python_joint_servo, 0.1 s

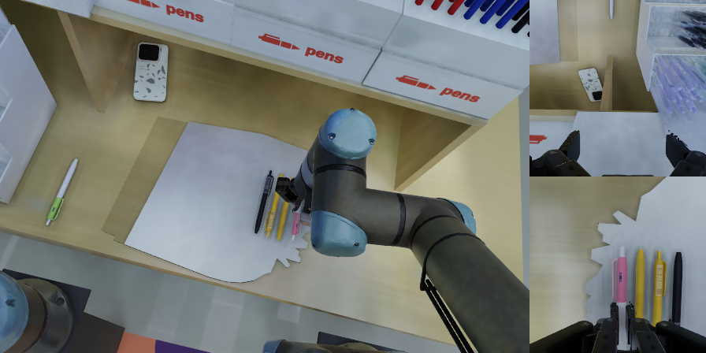R joints 97 -97 142 -136 -91 8, 312 -142 50, 0 0 -100, 5 100 0, 9. L joints 73 -126 112 -104 -82 -14, 382 348 423, 48 -1 -88, 4 100 0, 87. Camera 0 0 866, 40 -7 -91, 17 -97 15
right.servo_j([1.687, -1.692, 2.480, -2.366, -1.580, 0.139])
right.gripper.move(0.009)
left.servo_j([1.273, -2.193, 1.953, -1.823, -1.431, -0.253])
left.gripper.move(0.087)

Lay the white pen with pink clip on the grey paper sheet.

right.servo_j([1.687, -1.661, 2.495, -2.413, -1.579, 0.139])
right.gripper.move(0.000)
left.gripper.move(0.088)
